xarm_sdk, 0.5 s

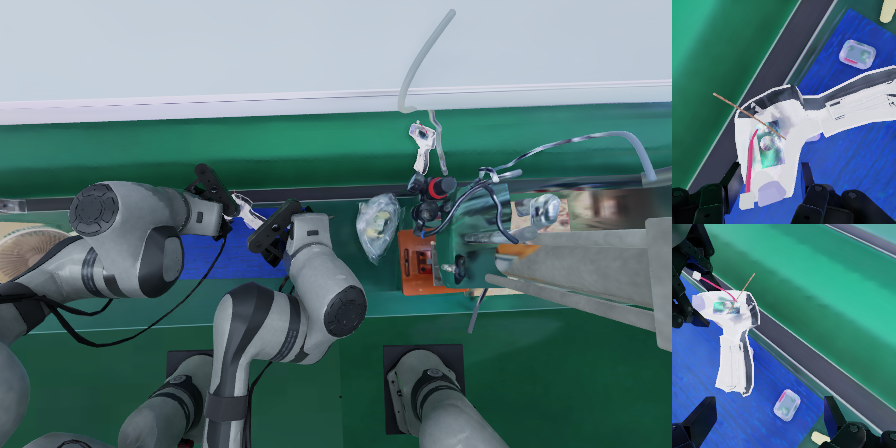R 421 55 147, 42 39 -81, 68 -74 0, 88. L 455 216 105, 10 -9 -99, -84 -54 -3, 52. Camera 370 -65 797, 8 -1 -100, -2 -100 1
right.set_servo_cartesian([420.9, 55.3, 146.8, -179.7, -35.4, 42.4])
right.set_gripper_position(850)
left.set_servo_cartesian([455.2, 216.2, 105.1, -178.2, -7.6, -57.4])
left.set_gripper_position(501)

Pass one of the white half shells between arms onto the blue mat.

right.set_servo_cartesian([521.5, 21.8, 100.0, -180.5, -27.5, 10.9])
right.set_gripper_position(849)
left.set_servo_cartesian([425.6, 340.6, 50.9, -179.5, -9.4, -76.0])
left.set_gripper_position(117)
